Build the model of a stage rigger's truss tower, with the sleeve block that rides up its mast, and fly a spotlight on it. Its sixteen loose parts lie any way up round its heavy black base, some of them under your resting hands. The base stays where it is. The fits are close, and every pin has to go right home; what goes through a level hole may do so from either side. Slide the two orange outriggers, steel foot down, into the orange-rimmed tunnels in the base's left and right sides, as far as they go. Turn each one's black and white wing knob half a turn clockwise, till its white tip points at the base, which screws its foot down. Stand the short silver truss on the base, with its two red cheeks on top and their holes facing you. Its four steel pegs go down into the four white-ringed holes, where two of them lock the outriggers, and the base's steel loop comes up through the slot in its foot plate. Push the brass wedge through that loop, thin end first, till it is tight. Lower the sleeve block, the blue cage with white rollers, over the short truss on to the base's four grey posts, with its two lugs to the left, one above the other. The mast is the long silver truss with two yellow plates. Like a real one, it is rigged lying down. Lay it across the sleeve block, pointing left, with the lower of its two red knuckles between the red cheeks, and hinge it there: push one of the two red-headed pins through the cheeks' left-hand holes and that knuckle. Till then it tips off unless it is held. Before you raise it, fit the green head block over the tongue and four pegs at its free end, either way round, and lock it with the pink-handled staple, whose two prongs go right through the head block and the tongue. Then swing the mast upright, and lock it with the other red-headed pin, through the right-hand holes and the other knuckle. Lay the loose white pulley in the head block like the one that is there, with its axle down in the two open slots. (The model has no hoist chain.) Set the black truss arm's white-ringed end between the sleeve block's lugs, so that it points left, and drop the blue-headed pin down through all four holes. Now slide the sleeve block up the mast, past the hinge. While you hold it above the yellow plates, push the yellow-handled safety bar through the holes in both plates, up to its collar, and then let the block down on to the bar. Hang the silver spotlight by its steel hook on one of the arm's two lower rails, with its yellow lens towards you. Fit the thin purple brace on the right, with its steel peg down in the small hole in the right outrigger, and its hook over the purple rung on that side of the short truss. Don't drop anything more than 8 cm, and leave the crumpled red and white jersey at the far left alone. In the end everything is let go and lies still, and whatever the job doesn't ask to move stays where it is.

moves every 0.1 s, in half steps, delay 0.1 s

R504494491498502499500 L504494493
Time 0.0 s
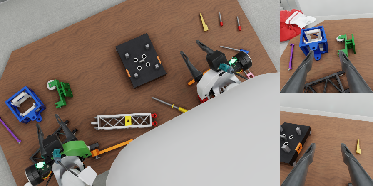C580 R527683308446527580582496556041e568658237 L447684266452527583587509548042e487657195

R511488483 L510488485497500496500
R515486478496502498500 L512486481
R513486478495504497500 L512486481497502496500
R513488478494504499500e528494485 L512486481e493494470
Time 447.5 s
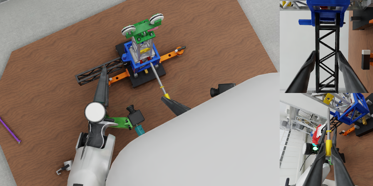C580 R511661276425526561546587519009e577653224 L481677292512500599499600501035e472653214

L500478500
L500478500
L500476500
L500480500
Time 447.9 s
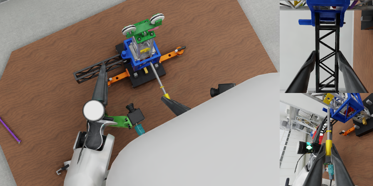C580 R511661276425526561546587519009e577653224 L481672292512500599499600501035e469653212

L501480498
L501476498
L500478500
L500478500
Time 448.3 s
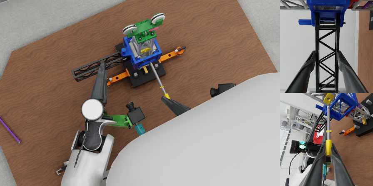C580 R511661276425526561546587519009e577653224 L481667292512499599499600501035e468652210

L500476500
L500480500
L500480500
L500476500
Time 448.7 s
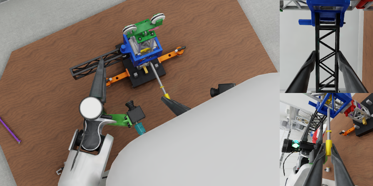C580 R511661276425526561546587519009e577653224 L481662292512500599499600501035e466652209

L500478500
L500476500
L500474500
L499478502
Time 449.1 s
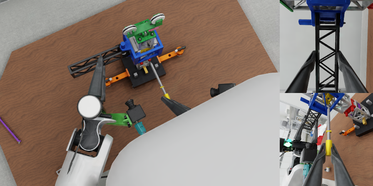C580 R511661276425526561546587519009e577653224 L481657292512500599499600500035e465651209

L499478502
L500474500
L500478500
L500490500
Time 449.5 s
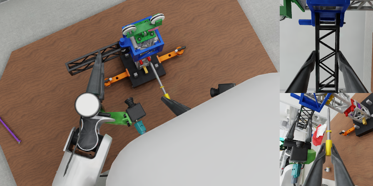C580 R511661276425526561546587519009e577653224 L481652292512500599499600500035e463651209

hold
hold
hold
hold
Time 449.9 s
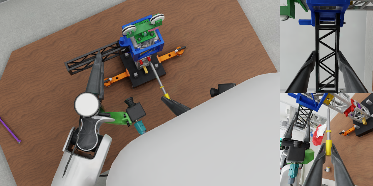C580 R511661276425526561546587519009e577653224 L481651292512500599499600501035e463650209

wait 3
R498500504
R496500507502502501492
R496500507
R496500507
R497500505
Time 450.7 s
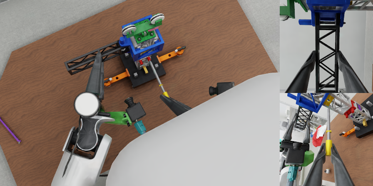C580 R511661277426526562546587519009e576654224 L481651292512500599499600500035e463650209

R497500505
R498500504
R498500504
R497502505e505502513
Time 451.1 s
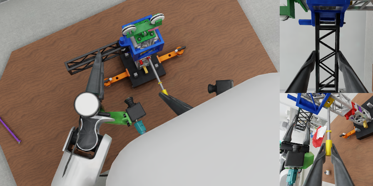C580 R510661278426525562546587519009e575654225 L481651292512500599499600500035e463650209

R497502505e504504515
R497500505502502501492
R496500505
R496500505
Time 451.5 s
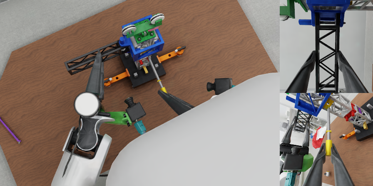C580 R509661279426525563546587519009e575655227 L481651292512500599499600500035e463650209

R497500505
R498500504
hold
hold
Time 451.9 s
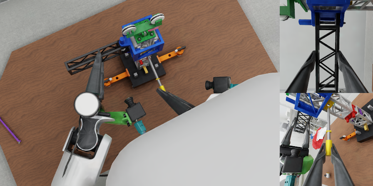C580 R509661280426525563546587519009e575655227 L481651292512500599499600500035e463650209

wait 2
R498500504
R497500505
R498500504
hold
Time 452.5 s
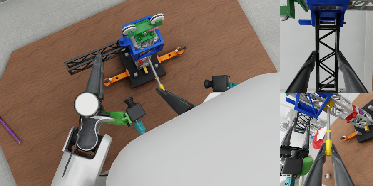C580 R509661281426525563545587519009e574655228 L481651292512500599499600500035e463650209

hold
R499500502
hold
R498500504
R498500504
R498500504
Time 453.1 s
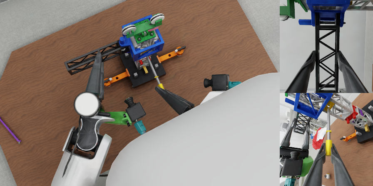C580 R508661281426525563545587519009e574656228 L481651292512500599499600500035e463650209

R500500504
R498500504
R498500504
R498500504e503502513
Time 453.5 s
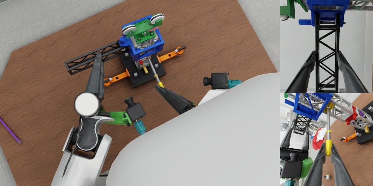C580 R508661282426525563545587519009e574656229 L481651292512500599499600500035e463650209

R497500505e505502513
R497500505
R497500505
hold
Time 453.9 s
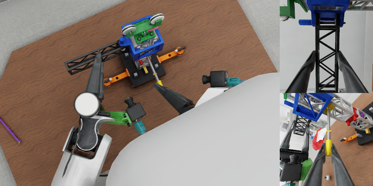C580 R508661283426525563545587519009e574656231 L481651292512500599499600500035e463650209

hold
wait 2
R499500502500500500509
R498500504
R498500508
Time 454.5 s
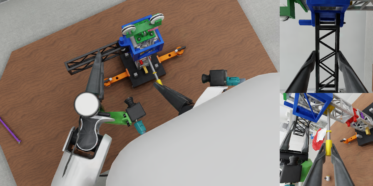C580 R507661283426525563545587519009e573656231 L481651292512500599499600500035e463650209

R497500510
R496500507
R496500507
R496500507
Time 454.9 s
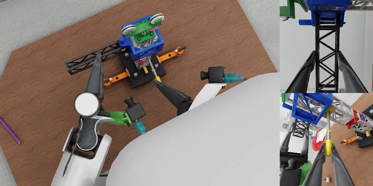C580 R507662285426525563545587519009e573657232 L481651292512500599499600500035e463650209

R496498507
R496498507
R498500508
R499500506
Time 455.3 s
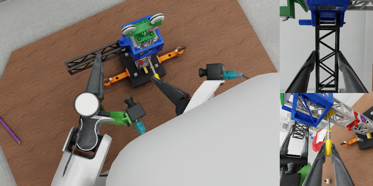C580 R506661286426525563545587519009e572657234 L481651292512500599499600500035e463650209

R497500505
R497500505
R497498505
R497498505
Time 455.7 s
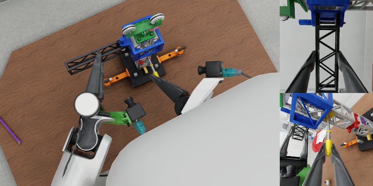C580 R506662287426525563545587519009e571657234 L481651292512500599499600500035e463650209

R497500505
R498500504
R498500504
R497500505
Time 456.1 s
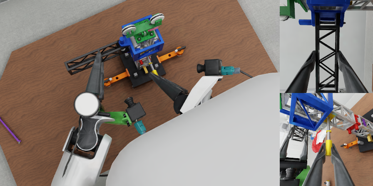C580 R505662288426525563545587519009e571657235 L481651292512500599499600500035e463650209

R496500507
R497498505
R500498504
hold
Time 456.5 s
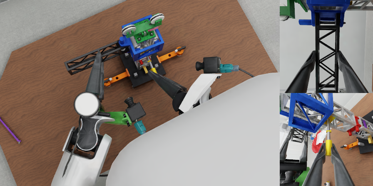C580 R505661289426525563545587519009e570657236 L481651292512500599499600500035e463650209

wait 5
R499500502
R498500504
R497500505
R496500507
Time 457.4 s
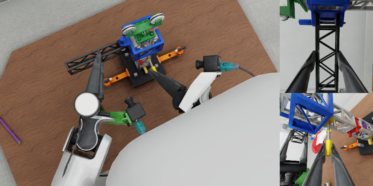C580 R505661290426525563546587519009e570657237 L481651292512500599499600500035e463650209

R496500507
R497500505
R496500505
R496500505
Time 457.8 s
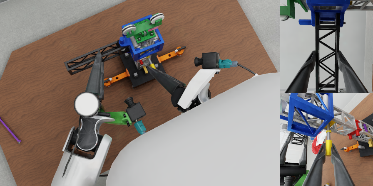C580 R504661291426525563546587519009e569658238 L481651292512500599499600500035e463650209

R497500505
R497500505
R497500505
R496500505
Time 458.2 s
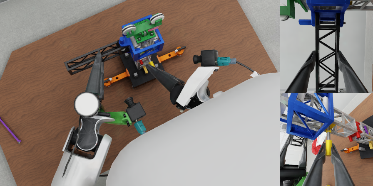C580 R504661292426525563546587519009e568658239 L481651292512500599499600500035e463650209

R496502505
R497502505
R498500504e503500513
R497500505e503500513
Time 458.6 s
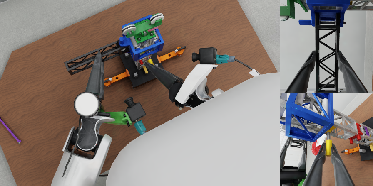C580 R503661293426525563545587519009e568658240 L481651292512500599499600500035e463650209

R497500505
hold
hold
hold
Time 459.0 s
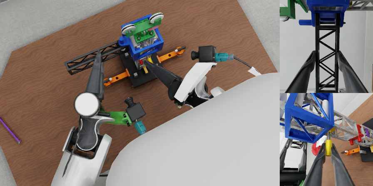C580 R503661294426525563545587519009e568658241 L481651292512500599499600500035e463650209

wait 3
R500502500500500500514
R500502500500500500508
hold
hold
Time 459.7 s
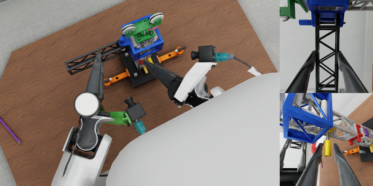C580 R503662294426525563546587519018e568658241 L481651292512500599499600500035e463650209

hold
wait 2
R505498494
R512496490
R512498490
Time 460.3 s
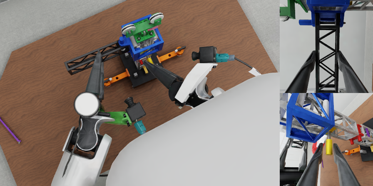C580 R503661294426524563545587519018e569658240 L481651292512500599499600500035e463650209

R512498490
R512498490
R511500492
R510500494
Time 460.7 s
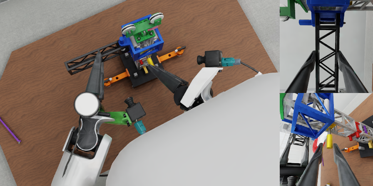C580 R506660291426524563545587519018e571657239 L481651292512500599499600500035e463650209

R510500494
R510500494
R509500495
R509500495
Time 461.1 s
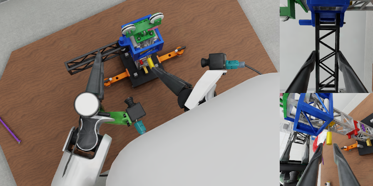C580 R507660290426524563545587519018e573657237 L481651292512500599499600500035e463650209

R507500495
R504502495
L500502500
L498502499
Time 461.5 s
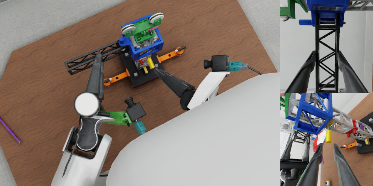C580 R508660289426524563545587519018e574657237 L481651292512500599499600500035e463650209

L497504501
L497506501
Re493500492 L500506500
Re493502492 L500506500
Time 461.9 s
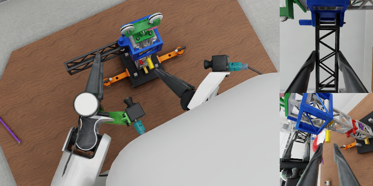C580 R508660289426525563545587519018e574657236 L481652292512500599499600500035e463650209

L500508500
L500508500
L501506498
L501506498
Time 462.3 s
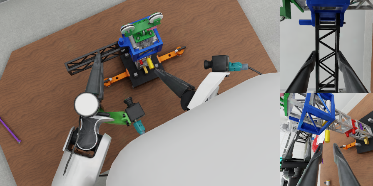C580 R508660289426525563545587519018e573657236 L481653292512500599499600500035e463651209

L500506500
L500504500
hold
hold
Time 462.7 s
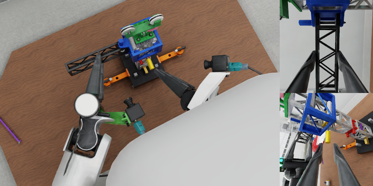C580 R508660289426525563545587519018e573657236 L481654292512500599499600501035e464651209

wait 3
L500502500500500500514
L500502500500500500507
L500502500500500500506
hold
hold
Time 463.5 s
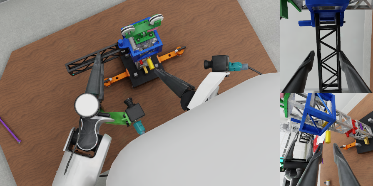C580 R508660289426525563545587519018e573657236 L481654292512500599499600501040e464651209

hold
L500502500
L500506500
L500504491
L497502483
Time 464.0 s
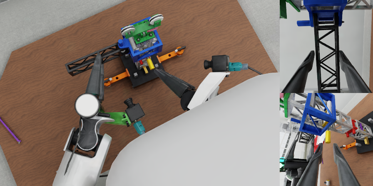C580 R508660289426525563545587519018e573657236 L481655292512499599499600501040e464651208

L496500480
L495500482
L496500485
L495498487
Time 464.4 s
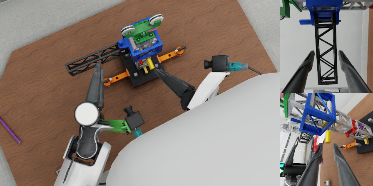C580 R508660289426525563545587519018e573657236 L481655288513500599499600500040e463651205

L495498488
L496498489
L496498489
L497500492
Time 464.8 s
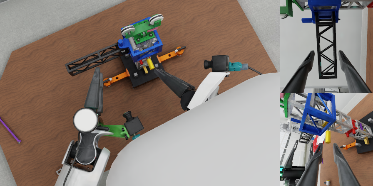C580 R508660289426525563545587519018e573657236 L480655286512500599499600500040e462650203

L496500494
L497498492
L497498492
L496498494
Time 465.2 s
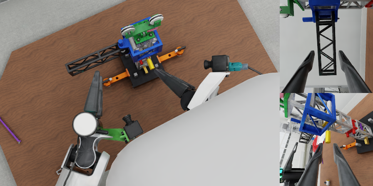C580 R508660289426525563545587519018e573657236 L480655284512500599499600500040e462650201

L496498494
L496498494
L498498495
L498498495
